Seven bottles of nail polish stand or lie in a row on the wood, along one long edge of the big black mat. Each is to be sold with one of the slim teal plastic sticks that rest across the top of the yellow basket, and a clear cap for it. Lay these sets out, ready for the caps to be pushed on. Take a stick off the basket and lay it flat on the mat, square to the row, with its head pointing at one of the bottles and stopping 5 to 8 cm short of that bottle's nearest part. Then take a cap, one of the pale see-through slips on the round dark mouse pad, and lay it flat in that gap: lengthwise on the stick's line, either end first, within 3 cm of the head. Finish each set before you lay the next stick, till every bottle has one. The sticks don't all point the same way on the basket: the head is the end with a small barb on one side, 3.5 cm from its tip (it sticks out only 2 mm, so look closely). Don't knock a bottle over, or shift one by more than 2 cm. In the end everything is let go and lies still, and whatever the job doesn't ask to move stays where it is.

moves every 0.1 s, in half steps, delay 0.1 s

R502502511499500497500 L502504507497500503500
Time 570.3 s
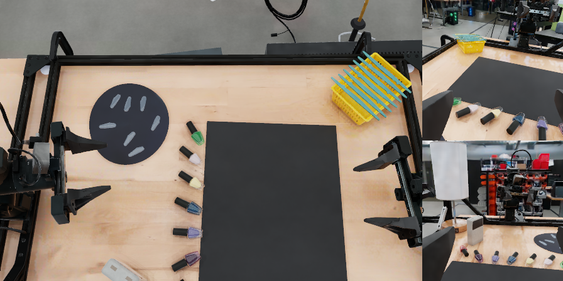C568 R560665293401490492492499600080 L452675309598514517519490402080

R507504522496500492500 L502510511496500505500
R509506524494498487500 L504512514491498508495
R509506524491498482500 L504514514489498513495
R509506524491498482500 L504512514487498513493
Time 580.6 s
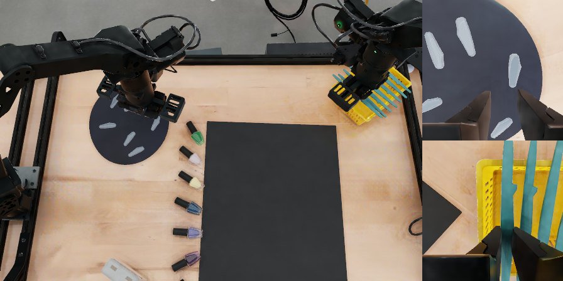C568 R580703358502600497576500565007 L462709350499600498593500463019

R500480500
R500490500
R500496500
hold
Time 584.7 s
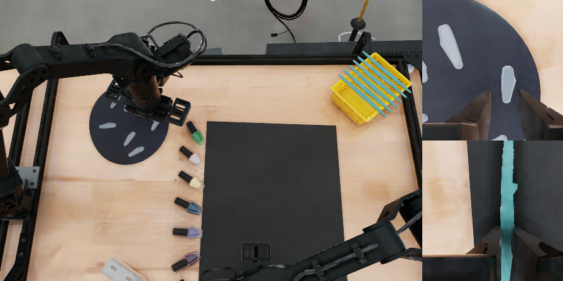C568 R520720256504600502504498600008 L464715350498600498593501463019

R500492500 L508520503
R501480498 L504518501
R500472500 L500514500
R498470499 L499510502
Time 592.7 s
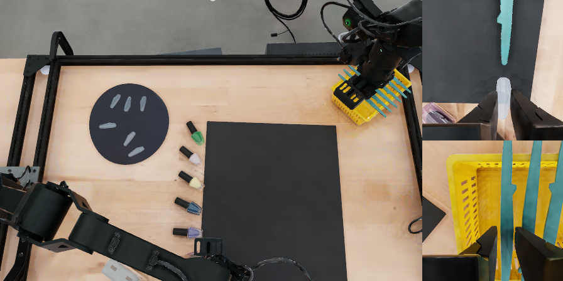C568 R584707360502600497577500564013 L495718257497600500497500400008

R501504498501498498494 L500512500
L498506499500500500512
L498504499500500500512
R500490500 L500492500500500500508
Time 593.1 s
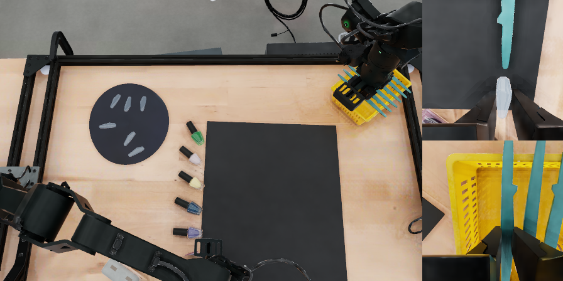C568 R584707360503600498576499565007 L495720257497600500497500400013

R500478500 L502478501
R502470501500500500506 L500472500
R502470501 L500472500
R501476498 L500478500
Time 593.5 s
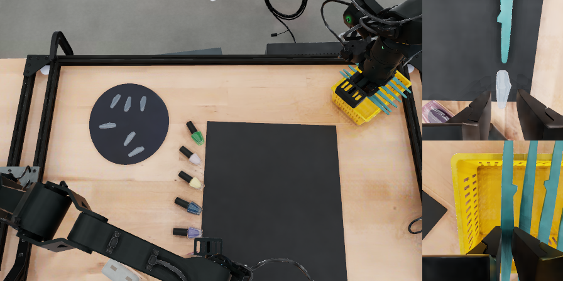C568 R584703360503600497576500565007 L495716257497600500497500400018

R498480499 L501482498
R500488500 L501490498
R499494502
hold
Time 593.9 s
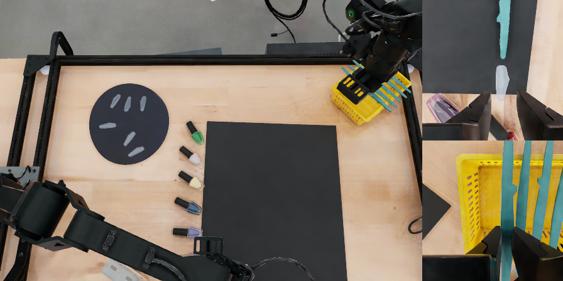C568 R584700360503600497576500565007 L495713257497600500497500400018

hold
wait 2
L501498511
L502498539500494500500
L503494579500486500500
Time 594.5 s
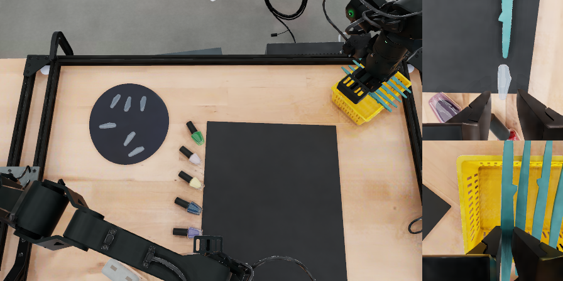C568 R584700360503600498576499565007 L495713259497600500497500400018

L496492617500480500500
L484490647500476500500
L466492664500472500500
L447494668500470500500
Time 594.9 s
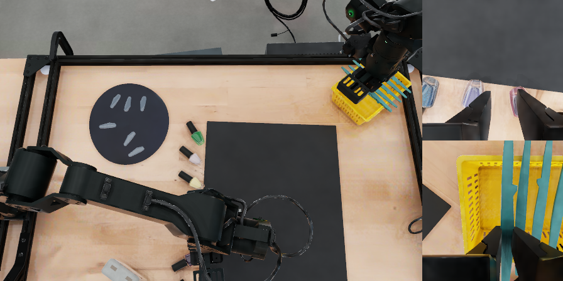C568 R584700360503600498576499565007 L494711283497600499512500401018

L426498663500468500500
L408502653500468500500
L397506634500468500500
L395508610501472498500
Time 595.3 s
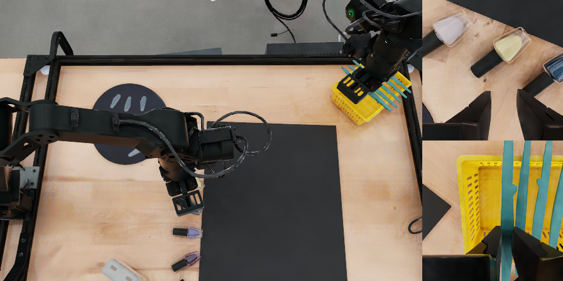C568 R584700360503600498576499565007 L478710315498600498534499406018

L400510584501474498500
L409510562500478500500
L429510541500484500500
L459506522500492500500
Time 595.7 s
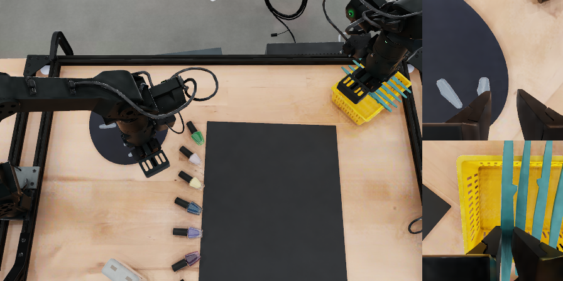C568 R584700360503600498576499565007 L459712331498600498550499413018

L485502508
hold
hold
hold
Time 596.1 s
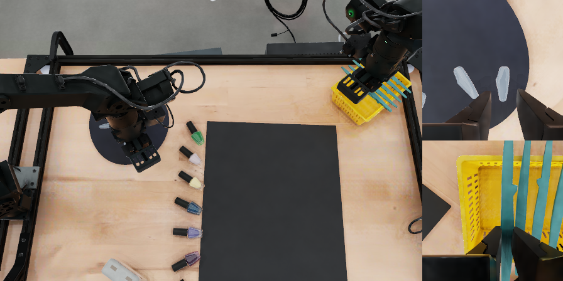C568 R584700360503600497576499565007 L456713333499600498552499414018

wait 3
R494502498
R475502494500494500500
R453504484500488500500
R427506473499482502500
R407508458500478500500
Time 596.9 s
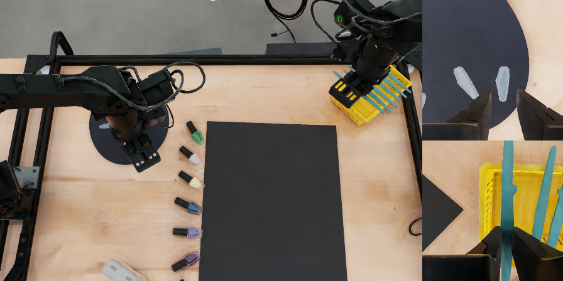C568 R577700358503600498572499569007 L456713333499600498552499414018

R391512442500472500500
R382514424500468500500
R378516404500466500500
R380518381500466500500
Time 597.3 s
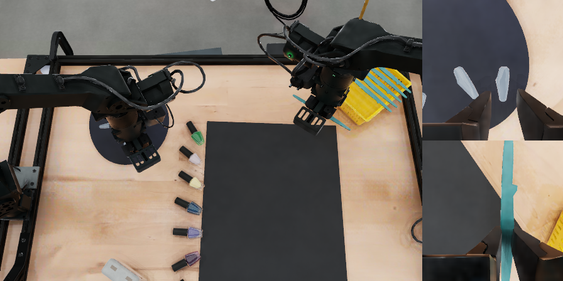C568 R556703345504600498557499582007 L456713333499600498552499414018

R386520362500464500500
R400522346500464500500
R417524335500464500500
R434526332500466500500
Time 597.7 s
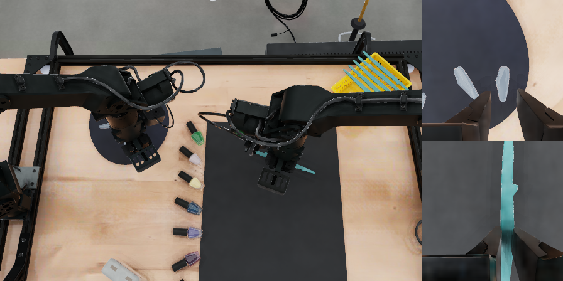C568 R534707317504600500535499594007 L456713333499600498552499414018

R455526333500468500500
R473522343500470500500
R487520363500474500500
R499518386500480500500
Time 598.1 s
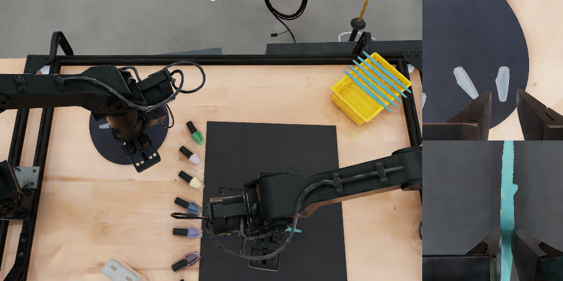C568 R526712284504600501513498599007 L456713333499600498552499414018

R501514416500486500500
R502510450500492500500
R500504481
hold
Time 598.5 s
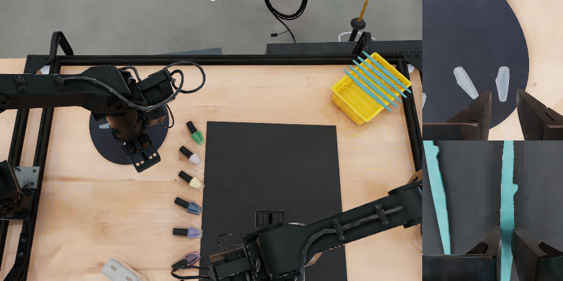C568 R527715270504600502504498600007 L456713333499600498552499414018

hold
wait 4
R500510500 L500508500
R500520500 L499518497
R500524500 L499524497
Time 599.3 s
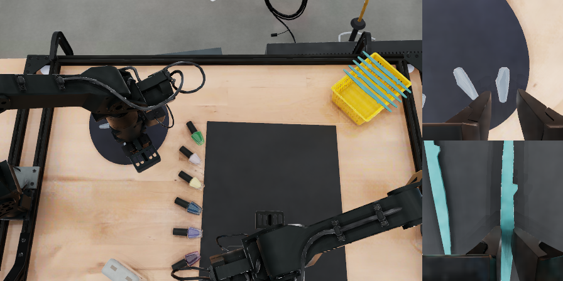C568 R527716270504600501504498600007 L456713333499600498551499414018

R502522501 L497526497
R500514500 L499522497
R501510498 L498520499
R501506498500500500514 L500514500
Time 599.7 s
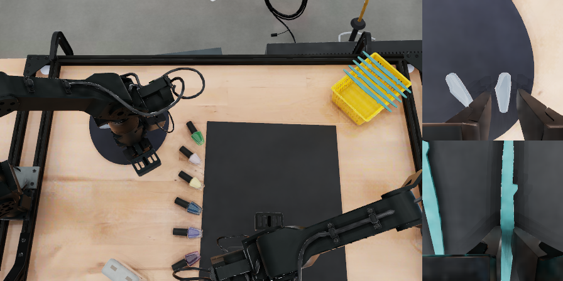C568 R527720270504600502504498600007 L455718332499600498551499414018

R500502500500500500506 L500510500
R500492500 L500506500500500500488
R501482498 L498502499500502500488
R501484498 L498502499500500500494
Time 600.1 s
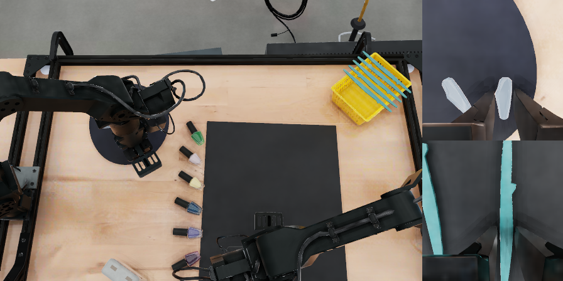C568 R527719270504600501504498600013 L455720332499600498551499414010

R500482500
R498482499
R500482500
R503482503 L501488498
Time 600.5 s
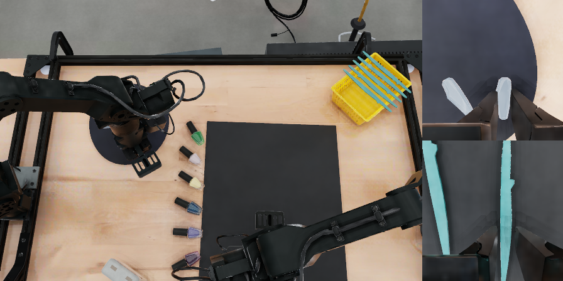C568 R527716270504600501504498600013 L455720332499600498551499414007

R503482505 L500478500
R507482511 L502470501
R508482513 L502470501
R510486514 L502474501
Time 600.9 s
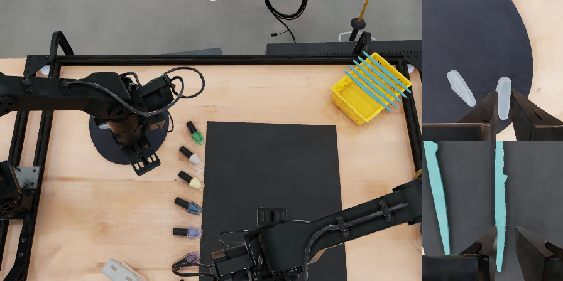C568 R528713271504600501504499600013 L455716332499600498551499414007

R508488513 L500480500
R506492506 L502488501
R501496503 L502496501
R500500500
